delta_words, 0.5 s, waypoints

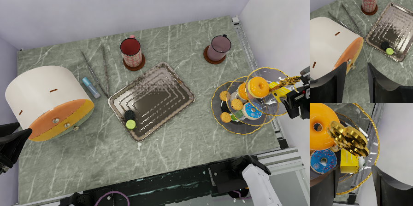R 409 484 158, -15 63 77, 82 -36 45, 52. L -306 386 42, 32 42 85, 93 0 -36, 34. Camera 761, 0 97 26, 100 0 0

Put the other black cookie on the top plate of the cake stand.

R left 46 up 55 near 40 tipnear 10 cw 5 tipleft 3 open 1 L right 0 tipaway 0 open 1
